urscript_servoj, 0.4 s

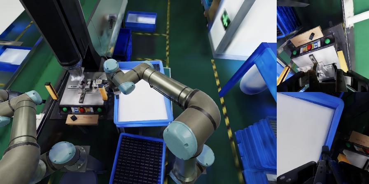R joints 131 -72 88 -113 -93 23, 397 126 211, 11 4 -99, -32 95 1, 4. L joints 123 -110 129 -123 -117 53, 311 605 236, 41 -25 -87, 39 92 -8, 40. Camera -145 -28 1070, 54 0 -84, 2 -100 1
servoj([2.2900, -1.2566, 1.5407, -1.9729, -1.6175, 0.4018]) # right
rq_move(244) # right
servoj([2.1479, -1.9113, 2.2445, -2.1457, -2.0334, 0.9192]) # left
rq_move(139) # left

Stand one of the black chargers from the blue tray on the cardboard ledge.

servoj([2.4824, -1.1515, 1.4372, -1.9335, -1.6755, 0.9124]) # right
rq_move(255) # right
servoj([1.9551, -1.8549, 1.8752, -1.7241, -1.6670, 0.4495]) # left
rq_move(89) # left
